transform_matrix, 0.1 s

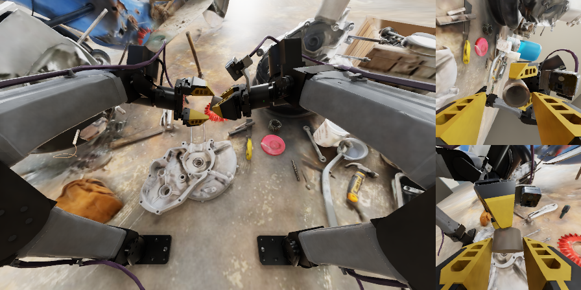R 348 -15 252, 9 95 -30, 93 -18 -31, 42. L 350 15 246, 2 -96 -26, 26 -25 93, 67. Camera 53 -19 531, 51 1 -86, 0 -100 -1
right matrix: 0.346 0.934 0.090 0.348 0.252 -0.185 0.950 -0.015 0.904 -0.306 -0.300 0.252; gripper: 0.042
left matrix: 0.965 0.262 0.016 0.350 0.084 -0.251 -0.964 0.015 -0.248 0.932 -0.264 0.246; gripper: 0.067

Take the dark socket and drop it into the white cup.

right matrix: 0.434 0.884 0.175 0.345 0.277 -0.316 0.907 -0.075 0.857 -0.346 -0.382 0.260; gripper: 0.000
left matrix: 0.967 0.255 0.005 0.347 0.070 -0.245 -0.967 0.049 -0.245 0.936 -0.254 0.262; gripper: 0.068
